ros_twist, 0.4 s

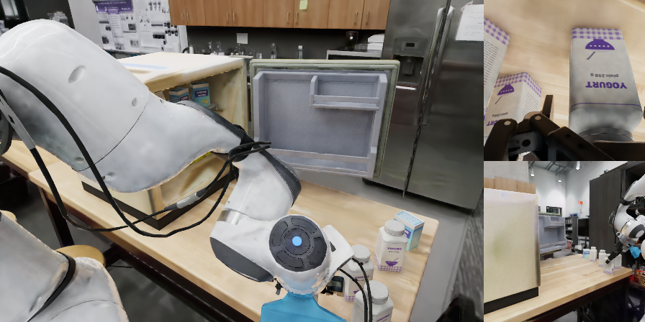R 352 -192 79, 56 11 -82, -19 98 0, 88. Camera -130 -322 622, 78 44 -44, 47 -88 -4

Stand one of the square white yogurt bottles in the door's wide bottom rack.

twist: {linear: {x: -0.001, y: 0.001, z: 0.000}, angular: {x: 0.00, y: 0.00, z: 0.00}}
gripper: {position: 0.087}
